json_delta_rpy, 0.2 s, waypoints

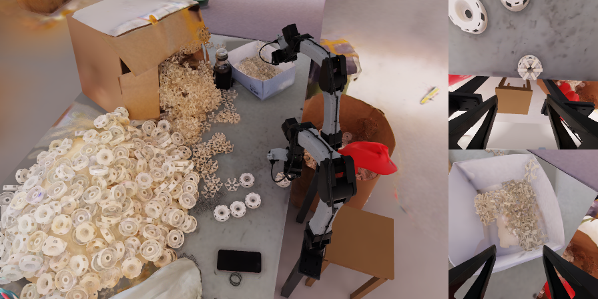R 337 -625 195, 39 -46 -80, -76 -65 0, 74. L 152 -18 118, -1 -1 -100, 13 -99 0, 78. Camera 187 743 1162, 19 -59 -79, -95 -31 0

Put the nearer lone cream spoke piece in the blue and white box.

{"done": true}
